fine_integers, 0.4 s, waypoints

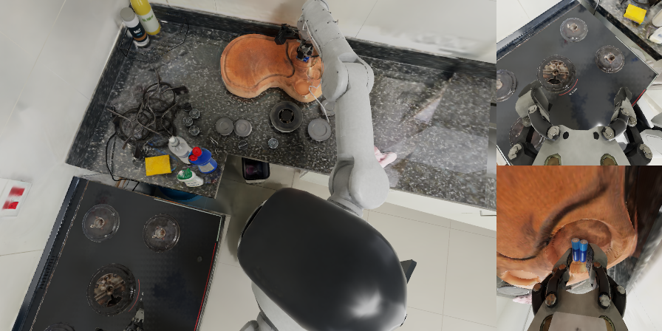R 387 -710 49, 1 -12 -99, 9 -99 12, 26. L 354 447 179, 74 -32 -59, -37 -93 4, 120. Camera 197 -8 1010, 11 -17 -98, -83 -56 0
38718,-71007,4874,30204,1343,88,2557,35447,44749,17880,25867,-4780,13073,12020

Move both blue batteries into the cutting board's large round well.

38772,-71082,4668,30206,1305,83,3712,35446,44749,17880,25867,-4780,13073,12020
